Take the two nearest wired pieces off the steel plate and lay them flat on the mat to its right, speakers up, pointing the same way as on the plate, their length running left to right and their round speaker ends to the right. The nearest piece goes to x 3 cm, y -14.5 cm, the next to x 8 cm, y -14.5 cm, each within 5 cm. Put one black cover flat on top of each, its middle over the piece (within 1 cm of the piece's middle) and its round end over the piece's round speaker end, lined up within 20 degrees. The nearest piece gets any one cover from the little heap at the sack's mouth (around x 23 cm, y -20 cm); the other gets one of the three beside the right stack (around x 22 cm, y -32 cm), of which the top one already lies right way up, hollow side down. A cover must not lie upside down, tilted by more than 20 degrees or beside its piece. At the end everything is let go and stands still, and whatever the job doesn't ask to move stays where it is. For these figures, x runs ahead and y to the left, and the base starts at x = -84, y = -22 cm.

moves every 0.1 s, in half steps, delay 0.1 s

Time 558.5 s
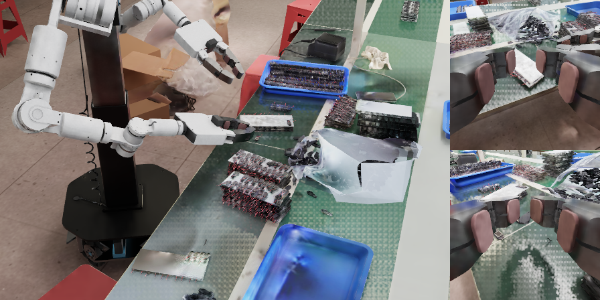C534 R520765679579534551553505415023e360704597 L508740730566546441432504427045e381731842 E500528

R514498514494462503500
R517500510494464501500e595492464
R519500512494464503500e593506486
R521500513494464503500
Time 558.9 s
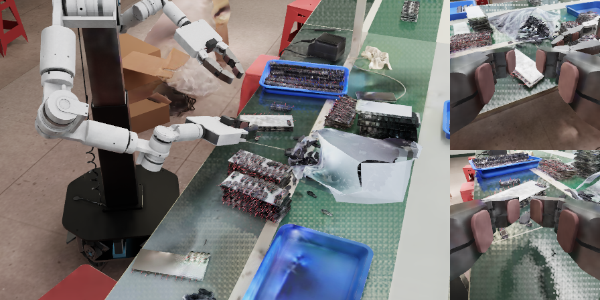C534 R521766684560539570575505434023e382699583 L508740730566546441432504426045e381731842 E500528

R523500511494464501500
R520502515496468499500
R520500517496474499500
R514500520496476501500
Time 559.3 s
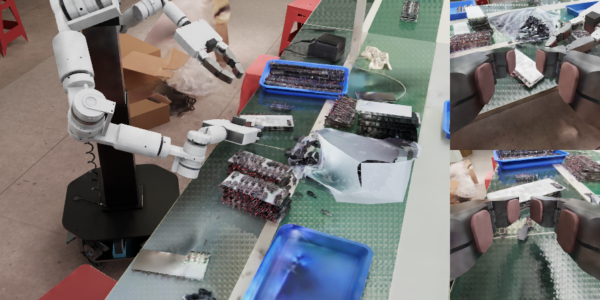C534 R523767686539543581589504455023e402701584 L508740730566546441432504426045e381731842 E500528

R511498509498488500500
R511500507498486500500
R505506511498478502500
R515502512498478500500
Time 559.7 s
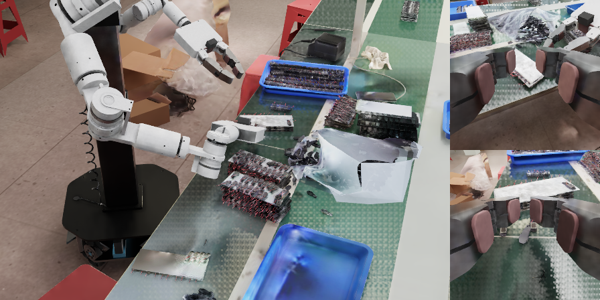C534 R524769689527545585594505468023e415703588 L508740730566546441432504427046e381731842 E500528

R511498507498488498500
R507502507498488500500
R503506506498482500500
R511502509498482500500
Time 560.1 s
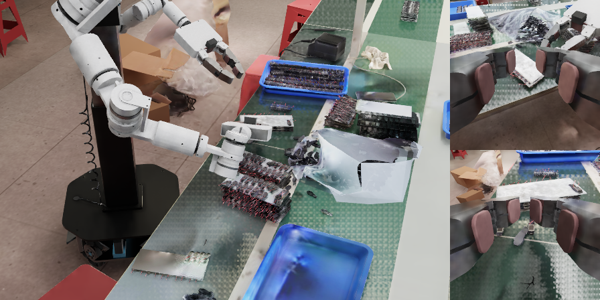C534 R525770690516546587598504479023e427703594 L508740730566546441432504427046e381731842 E500528

R511502509498484500500
R507500507498490500500
R505502505498494500500
R502504502
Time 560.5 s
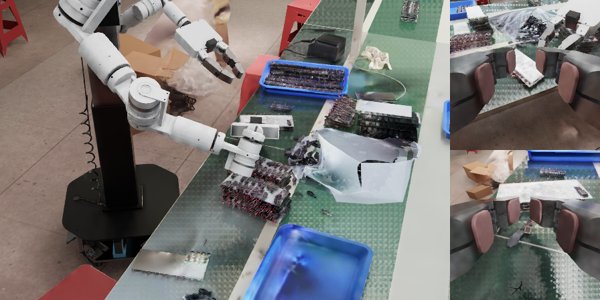C534 R526771692508548587599504489023e439702600 L508740731567546441432504426046e381731842 E500528

R502506502500496500500
R502506502500494500500e523500521
R504504502
R503502504500496500500
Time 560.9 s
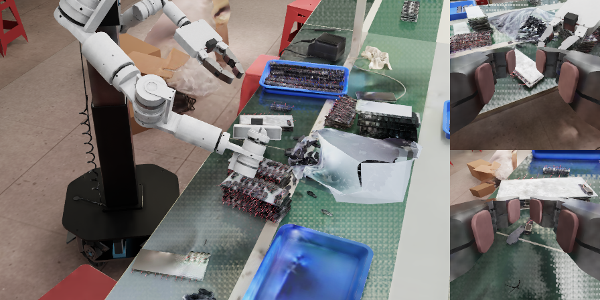C534 R526773692505549587600504492023e443701603 L508740730566546441432504426046e381731842 E500528

R500504502
R502502502500496500500
R502504502
R503504504498496500500
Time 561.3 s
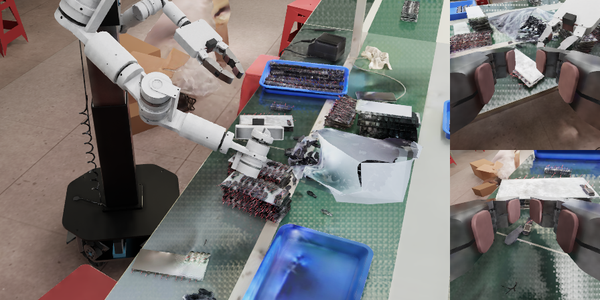C534 R526773692503548588600504495023e446701606 L508740731566546441432504426047e381731842 E500528

R500504502
R502502502500496500500
R502504502e523496523
R503502504500496500500
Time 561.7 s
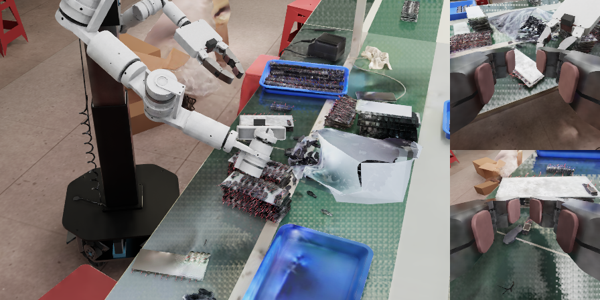C534 R526774692500549587600504498023e450700609 L508740730566546441432504426047e381731842 E500528

hold
hold
hold
hold
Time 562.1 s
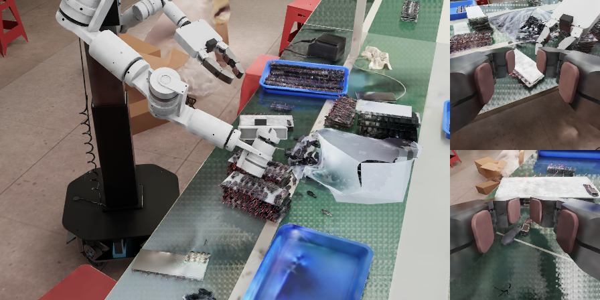C534 R527774693499549587600504499023e452700611 L508740731566546441432504426047e381731842 E500528

hold
hold
hold
hold
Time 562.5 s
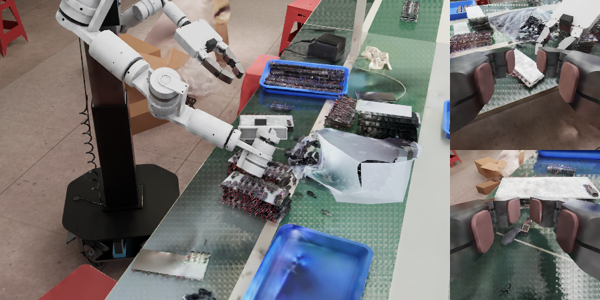C534 R527774693499549587600504499023e452700611 L508740731566546441432504426047e381731842 E500528

hold
hold
hold
hold
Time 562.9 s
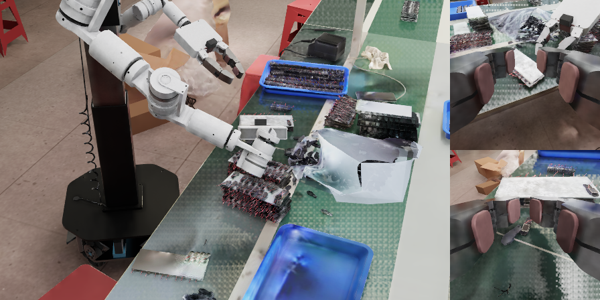C534 R527774693499549587600504499023e452700611 L508740731566546441432504426048e381731842 E500528

hold
hold
hold
hold
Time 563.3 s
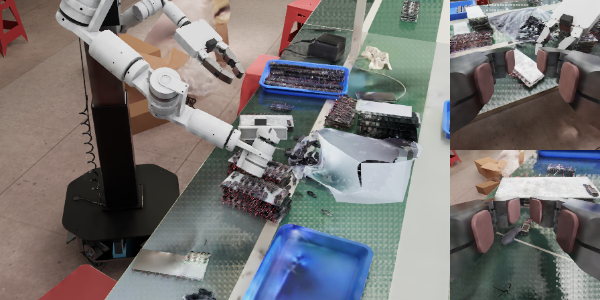C534 R527774693499549587600504499023e452700611 L508740731566546441432504426048e381731842 E500528

hold
hold
hold
hold
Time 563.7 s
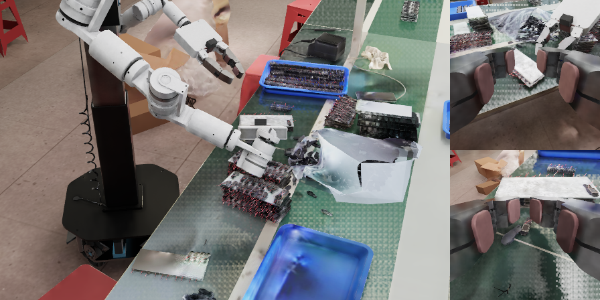C534 R527774693499549587600504499023e452700611 L508740731566546441432504426048e381731842 E500528

hold
hold
hold
hold
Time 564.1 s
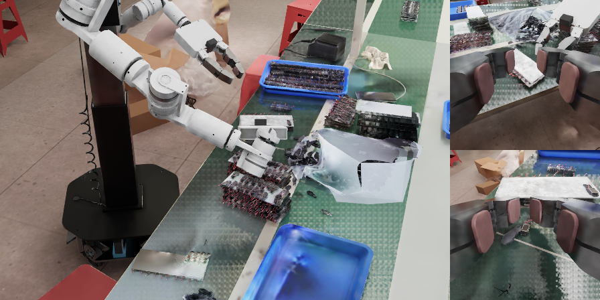C534 R527774693499549587600504499023e452700611 L508740731566546441432504426047e381731842 E500528

hold
hold
hold
hold
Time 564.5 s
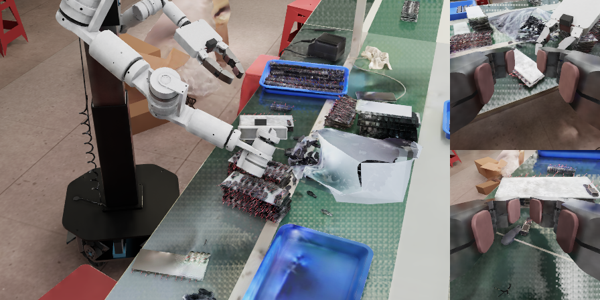C534 R527774693499549587600504499023e452700612 L508740731566546441432504426047e381731842 E500528

hold
hold
hold
hold
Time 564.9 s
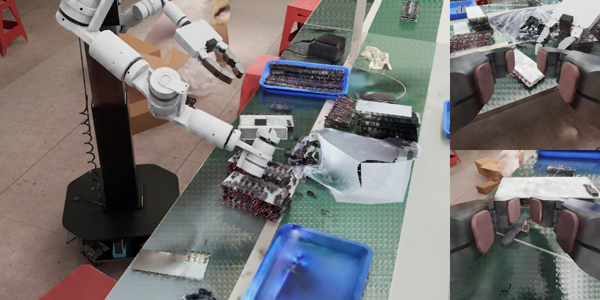C534 R527774693499549587600504499023e452700612 L508740731566546441432504426048e381731842 E500528

hold
hold
hold
hold
